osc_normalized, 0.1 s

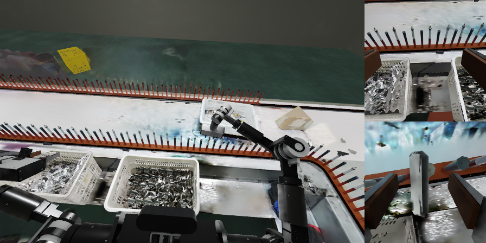R 618 -213 375, 34 -5 -94, -16 -99 0, 47. L 254 535 637, 80 -2 -60, -3 -100 -1, 74. Camera -49 -29 1191, 70 2 -71, 6 -100 4

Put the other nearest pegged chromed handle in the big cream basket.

[0.000, 0.000, 0.000, 0.000, 0.000, 0.000, -0.13, 0.000, 0.000, 0.000, 0.000, 0.000, 0.000, -1.00]
